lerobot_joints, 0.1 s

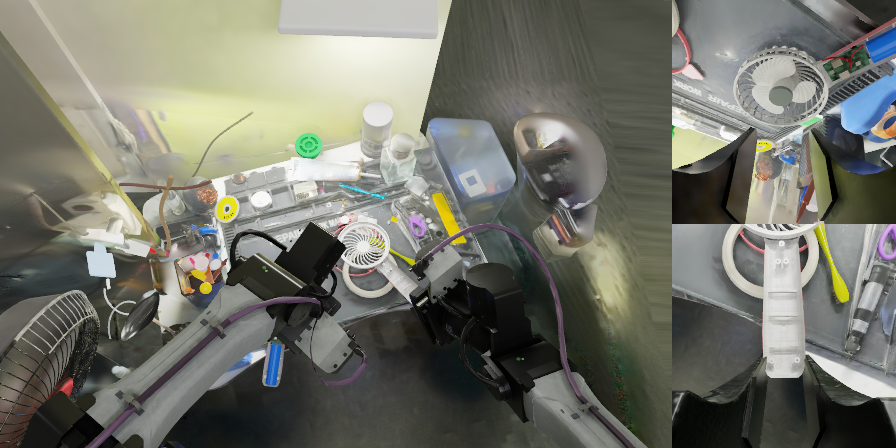R joints 22 72 30 1 -15 -12, 283 -95 64, 58 51 -64, 66 -75 -1, 28. L joints -32 87 60 -53 -4 97, 280 129 87, 20 -3 -98, -76 63 -17, 43. Camera 51 29 846, 43 3 -90, 5 -100 -1
{"right_j1.pos": 22.0, "right_j2.pos": 72.3, "right_j3.pos": 30.5, "right_j4.pos": 0.8, "right_j5.pos": -15.1, "right_j6.pos": -12.1, "right_grip.pos": 32, "left_j1.pos": -32.2, "left_j2.pos": 87.2, "left_j3.pos": 60.3, "left_j4.pos": -52.6, "left_j5.pos": -4.5, "left_j6.pos": 97.1, "left_grip.pos": 50}

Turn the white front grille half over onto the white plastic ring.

{"right_j1.pos": 21.7, "right_j2.pos": 73.5, "right_j3.pos": 28.7, "right_j4.pos": 4.2, "right_j5.pos": -15.2, "right_j6.pos": -11.8, "right_grip.pos": 0, "left_j1.pos": -32.4, "left_j2.pos": 87.0, "left_j3.pos": 60.4, "left_j4.pos": -52.9, "left_j5.pos": -4.7, "left_j6.pos": 97.5, "left_grip.pos": 49}
